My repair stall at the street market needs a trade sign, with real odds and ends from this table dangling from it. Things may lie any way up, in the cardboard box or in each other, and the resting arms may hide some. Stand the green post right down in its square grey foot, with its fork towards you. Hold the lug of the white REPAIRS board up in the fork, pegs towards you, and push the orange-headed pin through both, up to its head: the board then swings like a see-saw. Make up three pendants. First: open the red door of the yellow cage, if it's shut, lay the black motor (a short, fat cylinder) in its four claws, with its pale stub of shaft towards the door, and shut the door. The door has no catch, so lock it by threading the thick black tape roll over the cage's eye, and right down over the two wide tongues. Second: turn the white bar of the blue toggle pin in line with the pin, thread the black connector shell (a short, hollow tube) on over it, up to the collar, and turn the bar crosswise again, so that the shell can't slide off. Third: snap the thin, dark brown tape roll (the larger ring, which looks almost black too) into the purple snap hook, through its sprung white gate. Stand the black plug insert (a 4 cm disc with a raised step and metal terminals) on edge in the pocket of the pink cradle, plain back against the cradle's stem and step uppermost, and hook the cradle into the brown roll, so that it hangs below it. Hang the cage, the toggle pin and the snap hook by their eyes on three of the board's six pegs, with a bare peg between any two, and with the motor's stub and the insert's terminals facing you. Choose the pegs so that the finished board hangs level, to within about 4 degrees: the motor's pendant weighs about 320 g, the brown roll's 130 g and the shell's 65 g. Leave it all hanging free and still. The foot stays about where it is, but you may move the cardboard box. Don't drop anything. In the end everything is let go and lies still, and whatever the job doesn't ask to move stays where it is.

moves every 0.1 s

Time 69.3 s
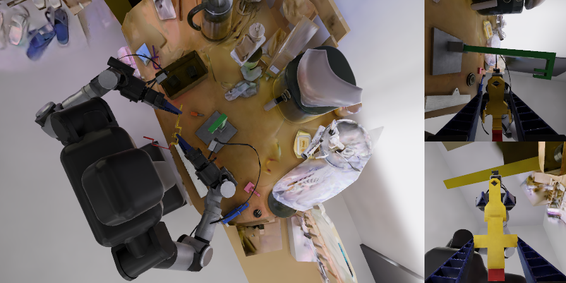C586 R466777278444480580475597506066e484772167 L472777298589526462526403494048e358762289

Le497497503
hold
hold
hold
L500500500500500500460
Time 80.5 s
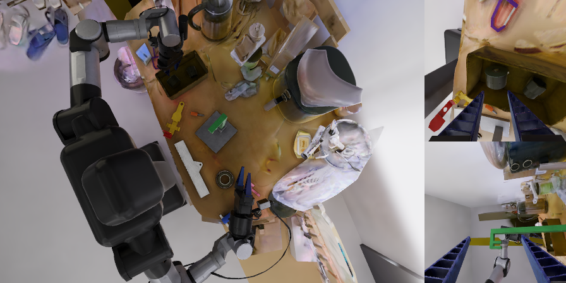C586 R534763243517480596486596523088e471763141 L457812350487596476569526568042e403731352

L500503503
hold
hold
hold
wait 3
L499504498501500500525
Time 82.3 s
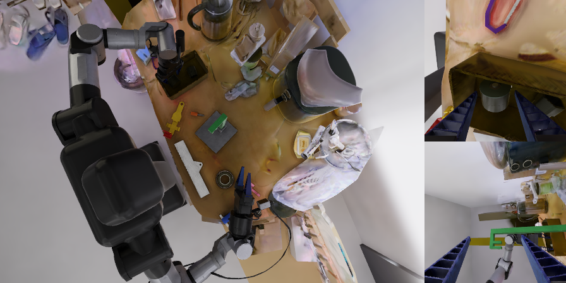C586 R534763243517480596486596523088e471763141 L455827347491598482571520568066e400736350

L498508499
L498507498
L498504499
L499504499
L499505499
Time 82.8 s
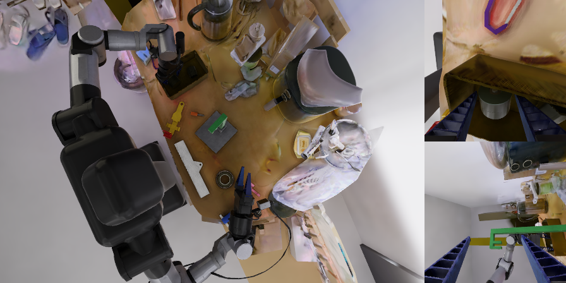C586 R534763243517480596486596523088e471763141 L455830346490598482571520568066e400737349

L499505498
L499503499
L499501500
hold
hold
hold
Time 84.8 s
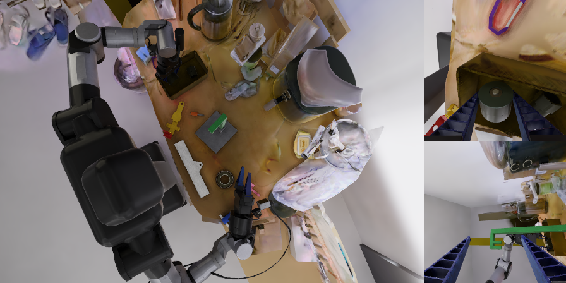C586 R534763243517480596486596523088e471763141 L454823348490598481570520568056e399734350

L505483504
L503491501
L503496501
L502499500
L502499500
L502499500
L502499500
L502499500
L502499500
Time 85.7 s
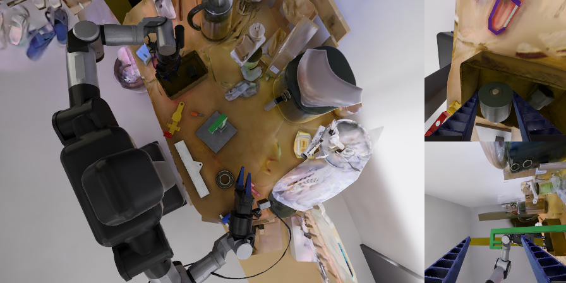C586 R534763243517480596486596523088e471763141 L455820348490598482570520568056e399731351

hold
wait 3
L502486503499500499490
L505473506499501498490
L511469511501505492490
L515471509501509486490
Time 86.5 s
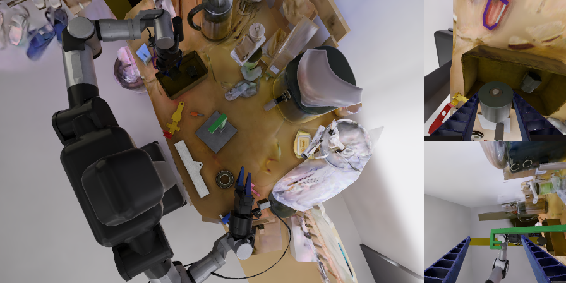C586 R534763243517480596486596523088e471763141 L459810351498598481575514564056e397726352

L512481506502511485490
L510490502503511485490
L507495496504511486490
L506495495506512486490
L504495491508512486490
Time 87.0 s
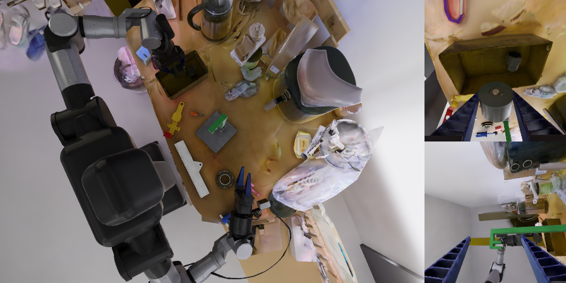C586 R534763243517480596486596523088e471763141 L465804350522597487587487547056e387718351

L502495490509511487490
L500495487510512488490e479484493
L500495487511512489490e480490491
L500496485511512489490
L501495485511512489490
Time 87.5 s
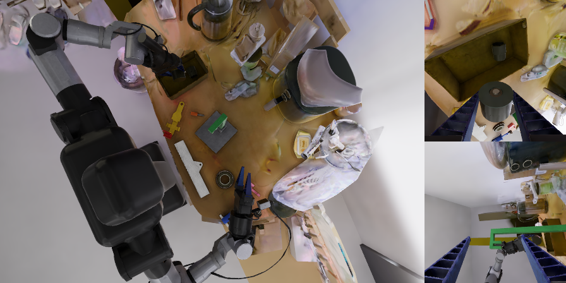C586 R534763243517480596486596523088e471763141 L466801345541591499589460522056e376711346

L500495485511511489490
L501495486511511489490
L501495486511512489490
L502494487511512489490
L501494488511512489490
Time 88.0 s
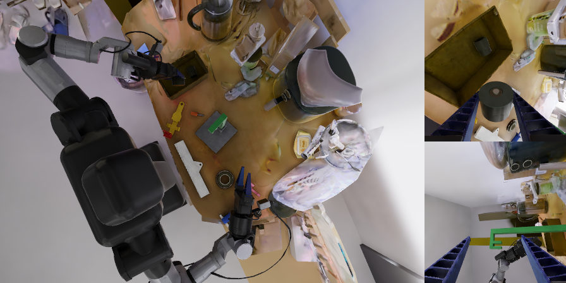C586 R534763243517480596486596523088e471763141 L467799340560580507580441493056e364717339

L502494488511512489490
L502494489511511490490
L502494489511512490490
L502494490511512489490
L501495491511511490490e487504485
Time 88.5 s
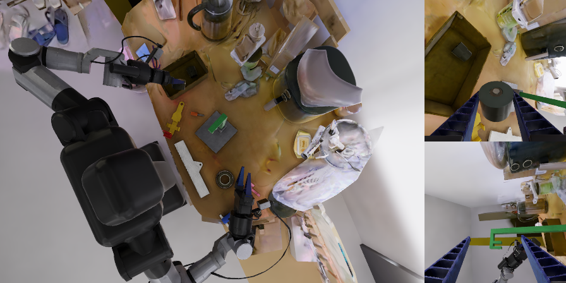C586 R534763243517480596486596523088e471763141 L469795335576565507562432462056e356720331

L501495491511511490490
L502494492511512490490
L501495493511512490490
L501495493511512490490
L502495493511512490490
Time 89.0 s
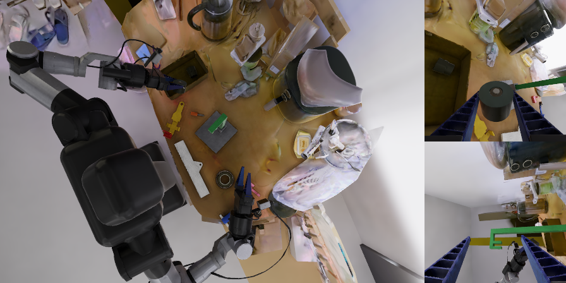C586 R534763243517480596486596523088e471763141 L470791331588548501537433436056e353720328

L503494493511512490490
L503493493512512490490
L503493494512512490490
L504493494511512490490
L504493494512512489490
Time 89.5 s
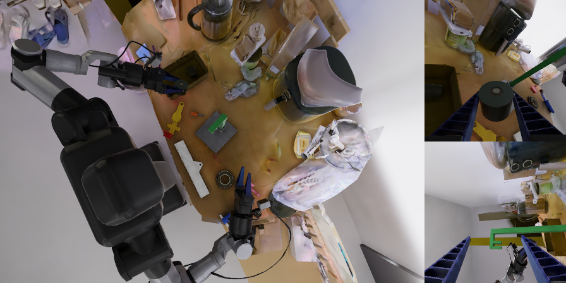C586 R534763243517480596486596523088e471763141 L472787328594531490509444417056e355721330

L504493493512512489490
L504494493511511489490
L503495491512511489490
L502497490512511489490
L500503486512511489490
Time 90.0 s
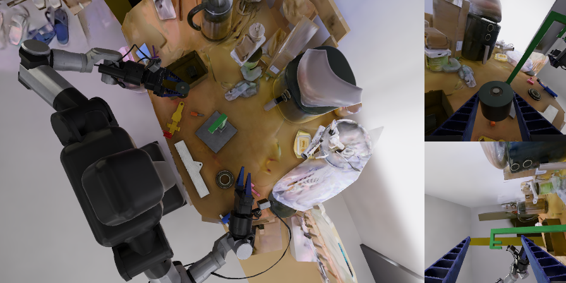C586 R534763243517480596486596523088e471763141 L474784323595516475481466408056e358727332

L498508484513510489490
L494517480511508491490
L491523477509507493490e502523492
L490524477507505494490
L490524479506503496490
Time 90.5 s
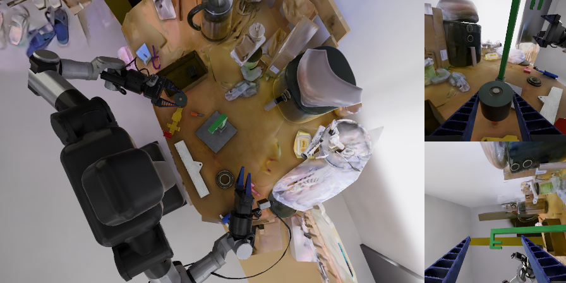C586 R534763243517480596486596523088e471763141 L470794313593508465466487407056e359739328

L489526478505502497490
L488527478504502497490
L491519484503502498490
L491519485502501499490
L489522483503501498490
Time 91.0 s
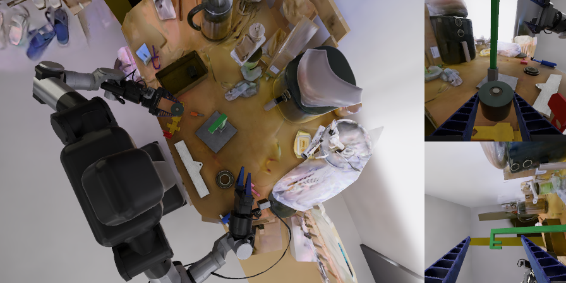C586 R534763243517480596486596523088e471763141 L465806305593507463463496407056e359747321

L488525481
L491520485501500499490
L495510491
L495508492501500500490
L495509492
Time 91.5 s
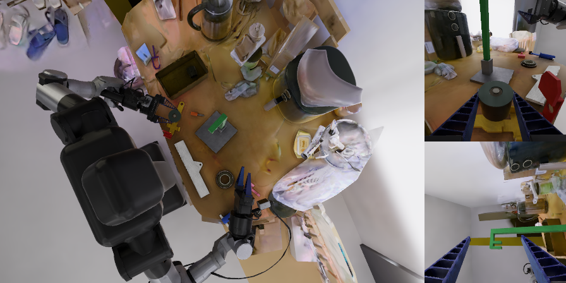C586 R534763243517480596486596523088e471763141 L462814300593507463463499407056e359752316

L495510491
L496508493
L497505493501500499490
L497504494
L497504494
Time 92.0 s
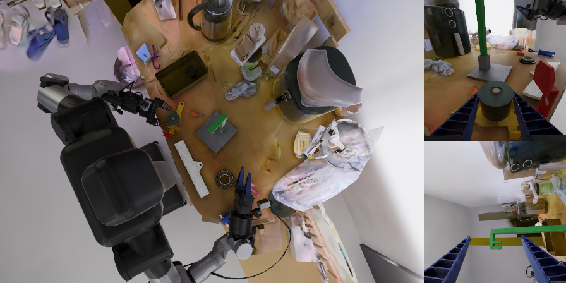C586 R534763243517480596486596523088e471763141 L460817297593508464464500407056e359754313

L497504494
L497504494
L498503495
L499501496
L499499497
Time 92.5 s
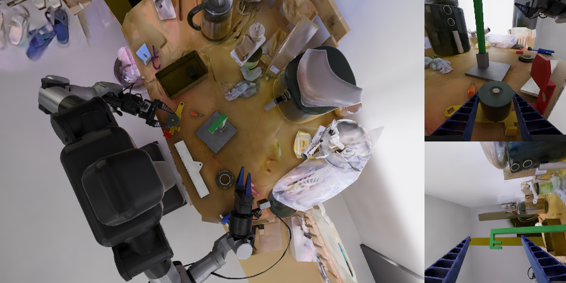C586 R534763243517480596486596523088e471763141 L459819296593508464464500407056e359755312

L499499498
L499499498
L500499497
L500499497
L500498497
L500498497
L500499498
L499500498
L499500498
L499499498
L500499497
L500499497
L499499498
L499499498
L499499497
L499499497
L500499498
L500499498
L499499497
L499499497
L500499498
L500499498
L499499497
L499499495
L498500493
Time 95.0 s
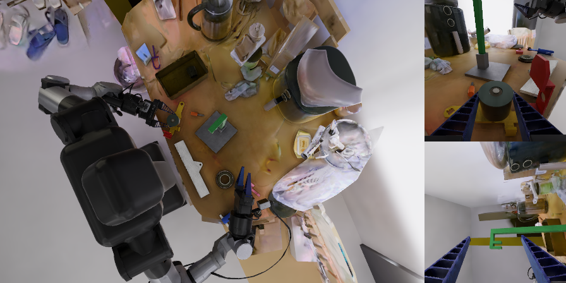C586 R534763243517480596486596523088e471763141 L459819296593507464464500407056e359755312

L497501488
L496501485
L497501485
L497502487
L498504492
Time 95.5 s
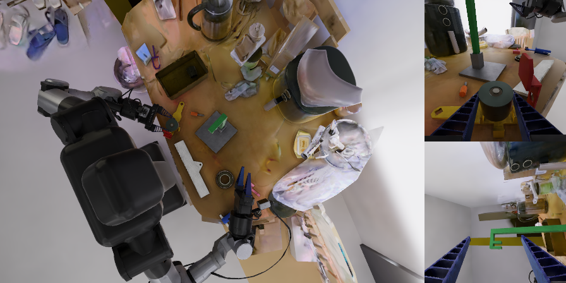C586 R534763243517480596486596523088e471763141 L458820291593507464464500407056e359756309

L498507495
L499507497
L500507497
L500507498
L500508498
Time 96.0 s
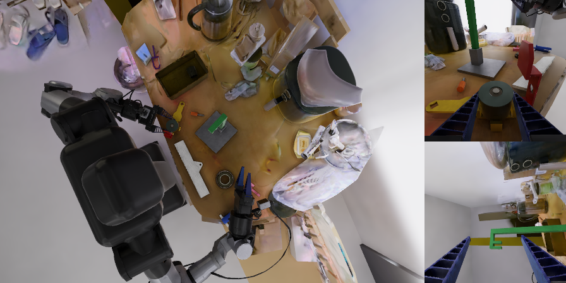C586 R534763243517480596486596523088e471763141 L458825290593508464464500407056e360759308

L499505497
L499503497
L500504497
L500505497
L500503497
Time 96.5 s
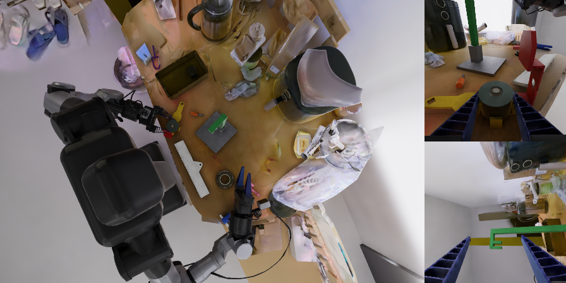C586 R534763243517480596486596523088e471763141 L458827290593508464464500407056e362761308

L499503497
L500503497
L499502497
L499502497
L498502497
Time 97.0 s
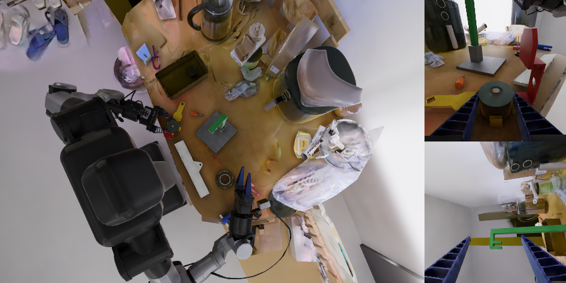C586 R534763243517480596486596523088e471763141 L458828290593507464464500407056e363762307

L498502497
L498502498
L498502498
L499502497
L499502497
L498502498
L498502498
L499502497
L499502497
L498502498
L498502498
L499502497
L499502497
L498502498
L498502498
L498502497
L499502497
L499502498
L498502498
L498502497
L498502497
L498502498
L499499498500500500525
L498495497500500500525
L496492499500500500521
L493492501500500500505
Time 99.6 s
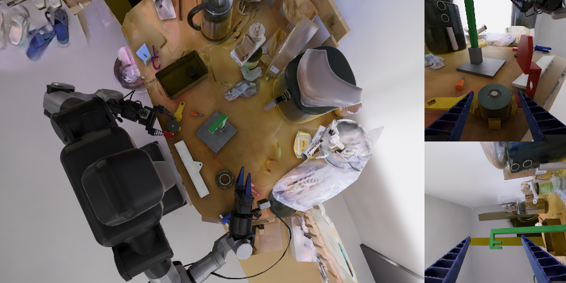C586 R534763243517480596486596523088e471763141 L457825290593506464464500407079e361759308

L483492505
L473492508
L474489502502500506500
L480485494504500511500
L489477484505501513500
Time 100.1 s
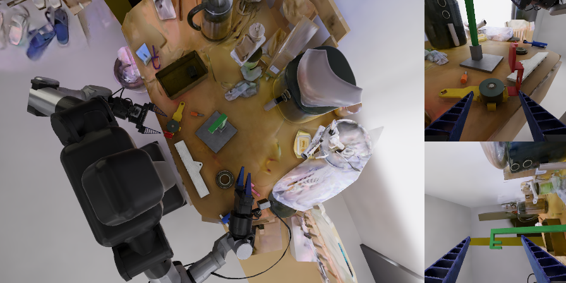C586 R534763243517480596486596523088e471763141 L447820291592518465465500406080e352748309

L495476479506500515500
L508482479503500509500
L519489482501501504500
L523497491
L523498496
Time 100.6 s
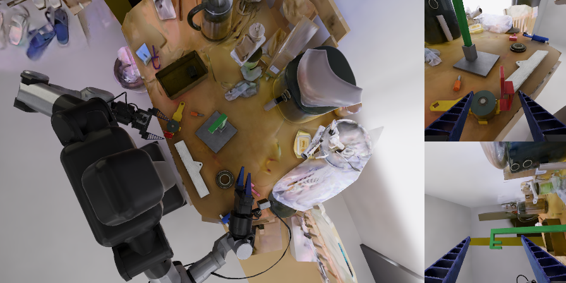C586 R534763243517480596486596523088e471763141 L454815285589531466465500406080e349739312

L516498508
L511496517
L509498523
L508500521
L505501513
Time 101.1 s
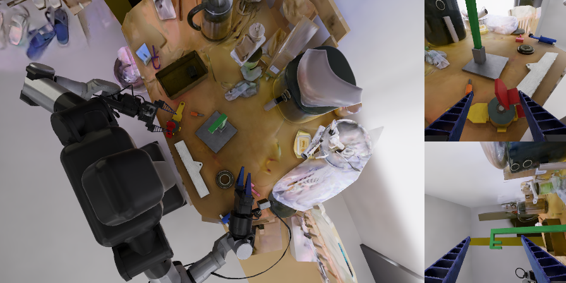C586 R534763243517480596486596523088e471763141 L460814293589531466464500407080e353740318

L503503511
L503504511
L503504510
L502503508
L501503506
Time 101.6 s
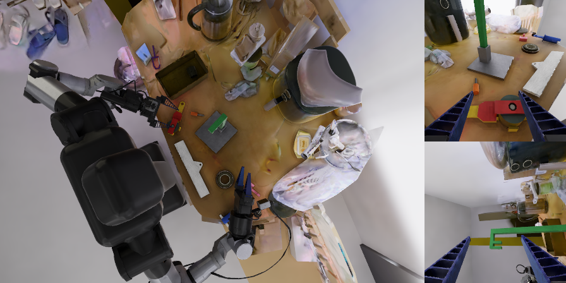C586 R534763243517480596486596523088e471763141 L462815298589531466464500407080e355741321

L501503505
L501503504
L501504504
L500504504
L500503502
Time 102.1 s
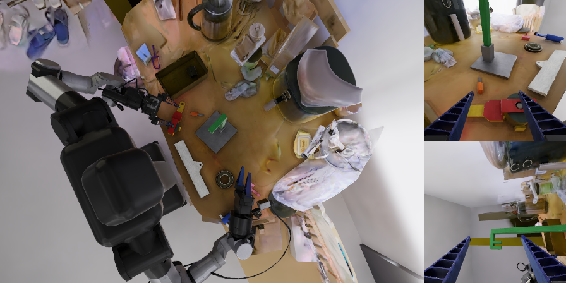C586 R534763243517480596486596523088e471763141 L463816301589530466464500407080e357742322

L499502500
L499501499
L498501498
L498501498
L498501498
L498501498
L498501498
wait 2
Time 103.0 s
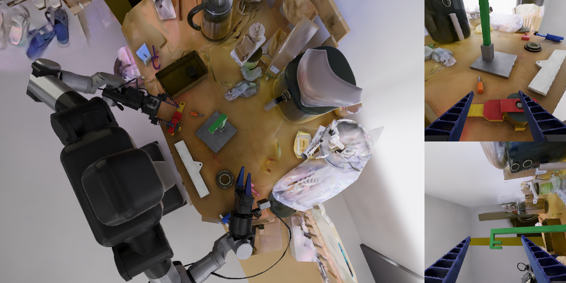C586 R534763243517480596486596523088e471763141 L463816301589531466464500407080e357742322

hold
hold
L502498500501499500488
L504496500502497501488
L510491499505494503493
L514487498507493505500
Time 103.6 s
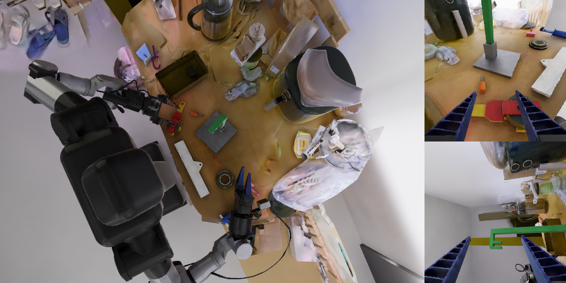C586 R534763243517480596486596523088e471763141 L465815301589536473469504405069e356741322

L521484497508494507500
L525485498508494509500
L526487495507499511500
L525492493505503513500
L522495490504507514500
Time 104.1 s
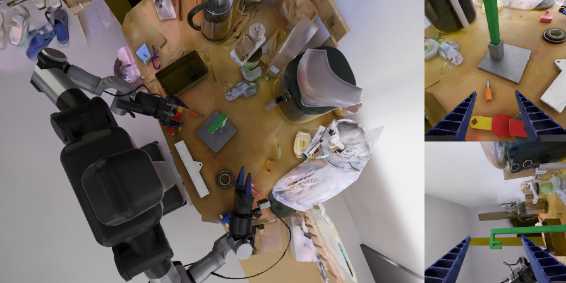C586 R534763243517480596486596523088e471763141 L475812300579558482471510405069e365739332

L518497486502510514500
L512498483501512513500
L509498482502513513500
L504498480502513512500
L502496480501514511500
